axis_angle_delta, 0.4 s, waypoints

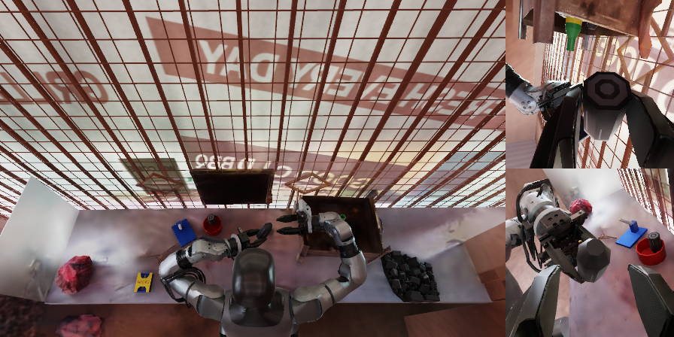R 248 -67 304, -4 99 -17, 89 -4 -46, 49. L 227 -6 260, 43 -85 -31, 86 49 -14, 31. Camera -89 0 1191, 54 3 -84, 4 -100 -2

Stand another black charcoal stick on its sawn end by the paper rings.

right position: -0.2 3.2 -0.7; rotation: 0.01 -0.01 1.00 1.1; gripper: 5.0
left gripper: 0.0
